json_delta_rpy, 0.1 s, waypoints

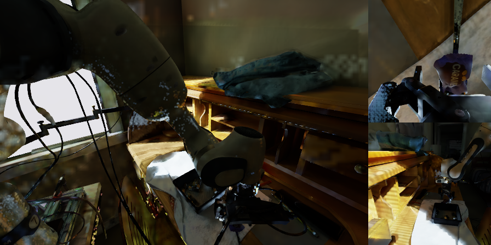R 605 -135 20, 0 0 -100, -93 37 0, 77. Camera 361 -382 532, 30 87 -39, 94 -35 -6

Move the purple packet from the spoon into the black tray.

{"arm": {"position": {"x": 0.1, "y": 0.2, "z": -0.1}, "rotation": {"roll": 0.0, "pitch": -0.1, "yaw": -0.1}}}
